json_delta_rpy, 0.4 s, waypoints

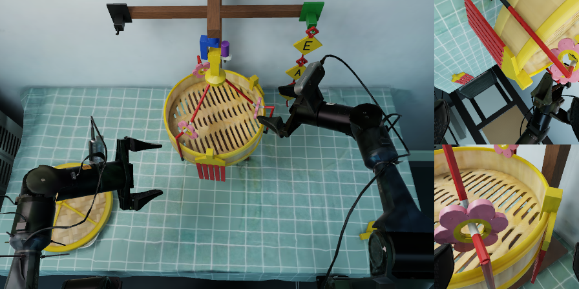R 410 -137 275, 48 74 -47, 83 -55 -1, 92. L 238 131 298, 33 -77 -54, 83 -3 55, 94. Camera 0 -10 949, 41 1 -91, 0 -100 -1

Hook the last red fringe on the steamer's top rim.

{"right": {"position": {"x": -38.4, "y": -54.3, "z": 5.3}, "rotation": {"roll": -1.6, "pitch": 10.4, "yaw": -9.3}, "grip": 0.93}, "left": {"position": {"x": -0.3, "y": -0.5, "z": -0.1}, "rotation": {"roll": 0.0, "pitch": 0.1, "yaw": -0.4}}}
